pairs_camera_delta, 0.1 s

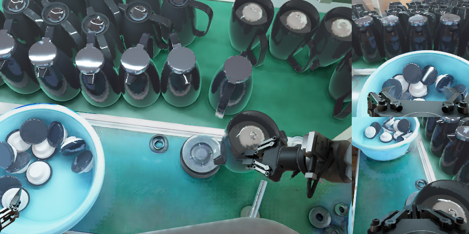R 144 96 826, -61 9 78, 27 -91 32, 9. L -411 167 851, 6 -57 82, 99 12 0, 89. Camera 1087, 0 -35 -94

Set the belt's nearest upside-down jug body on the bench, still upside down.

R: position x=-26 y=+11 z=-9 rotation rx=-0.5 ry=-2.4 rz=-5.3 grip=-9
